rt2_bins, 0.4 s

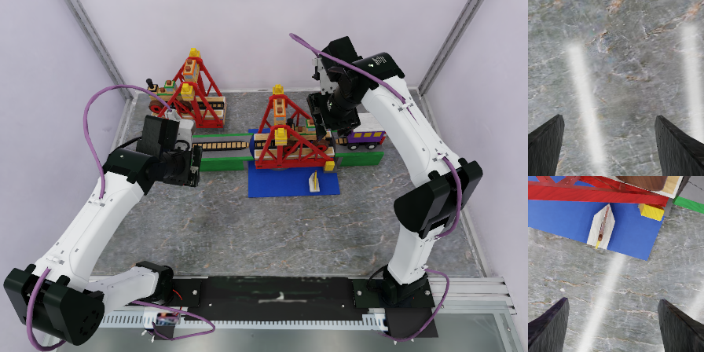R 359 -138 240, 35 15 -92, 29 -96 -5, 55. L 269 234 181, 56 -10 -82, -18 -98 0, 55. Camera -110 4 850, 49 3 -87, 1 -100 -3

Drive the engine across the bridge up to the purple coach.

0 153 141 120 129 120 107 92 128 128 128 128 128 128 90
